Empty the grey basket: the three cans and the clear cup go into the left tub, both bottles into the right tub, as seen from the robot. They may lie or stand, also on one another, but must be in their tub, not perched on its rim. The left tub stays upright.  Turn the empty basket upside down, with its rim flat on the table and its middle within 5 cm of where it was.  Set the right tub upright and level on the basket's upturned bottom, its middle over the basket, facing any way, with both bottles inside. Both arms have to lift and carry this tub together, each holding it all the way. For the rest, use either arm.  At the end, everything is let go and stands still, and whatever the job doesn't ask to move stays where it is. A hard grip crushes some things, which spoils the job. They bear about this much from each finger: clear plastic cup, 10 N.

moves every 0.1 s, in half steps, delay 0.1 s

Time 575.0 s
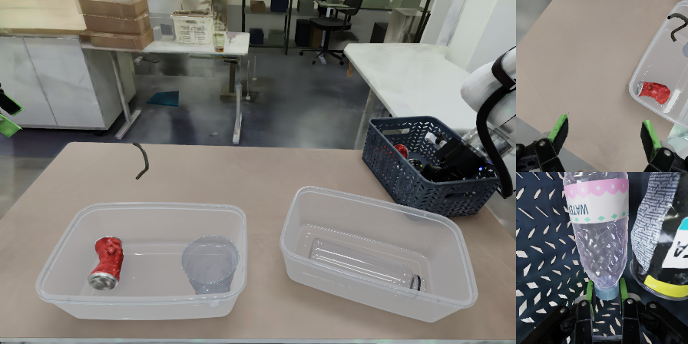C537 R606630393442581490580558515031e610506306 L402572371547587517548491413084e372517238

R508440506
R512412508
R515392511
R513390510
R512398508
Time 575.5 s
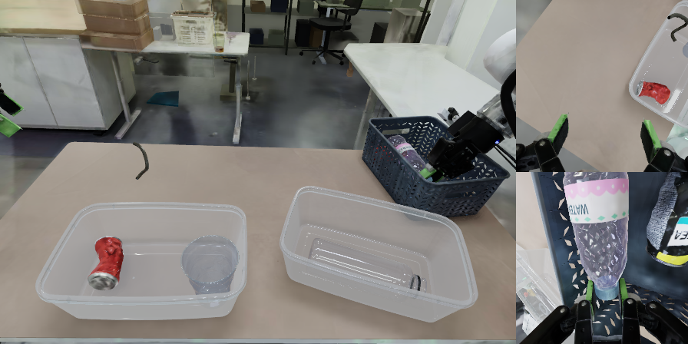C537 R609609396442581490580559515031e613504299 L402572371547587517548491413084e372517238

R511398506497496497490
R503422485501486492490
R490440467504480486490
R472474440509470477490
R465492422512462471490
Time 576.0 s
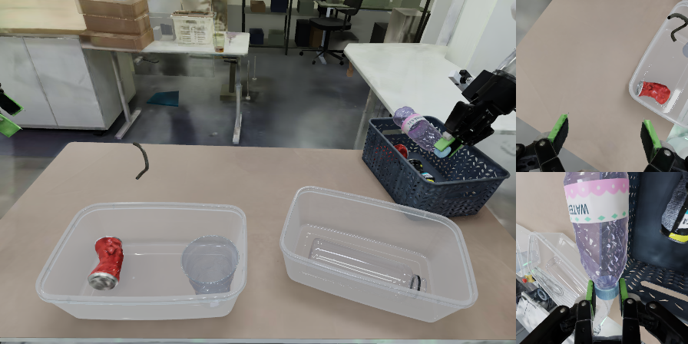C537 R606590388455588484582548533031e618502284 L402572371547587517548491413084e372517238

R458508412512456468490
R458510412512456468490
R461508415512456468490
R460508413514456467490
R461508412514456467490
